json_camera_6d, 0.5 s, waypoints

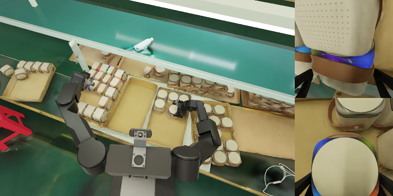R 225 102 1332, -52 29 80, 28 -83 49, 84. L -490 -121 1336, 0 14 99, -35 93 -13, 99. Camera 1279, 0 -50 -86
{"right": {"position": [0.225, 0.102, 1.332], "rotation": [-0.805, -0.478, -0.351, 0.279, -0.828, 0.487], "gripper": 0.084}, "left": {"position": [-0.490, -0.121, 1.336], "rotation": [0.937, 0.346, -0.046, -0.349, 0.928, -0.132], "gripper": 0.099}}

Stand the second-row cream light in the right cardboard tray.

{"right": {"position": [0.224, 0.108, 1.345], "rotation": [-0.802, -0.484, -0.351, 0.284, -0.825, 0.489], "gripper": 0.043}, "left": {"position": [-0.490, -0.114, 1.354], "rotation": [0.938, 0.345, -0.046, -0.347, 0.926, -0.148], "gripper": 0.100}}
